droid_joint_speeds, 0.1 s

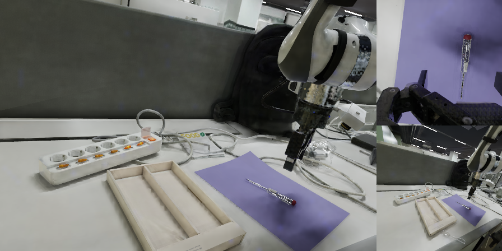R joints -9 17 -15 -142 13 160 -61, 431 -208 100, 2 -2 -100, -43 90 -3, 88. Camera 70 338 371, 80 -48 -35, -45 -88 18

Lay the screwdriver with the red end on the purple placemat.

[-0.06, 0.02, 0.06, 0.02, 0.05, -0.03, -0.06, 0.00]
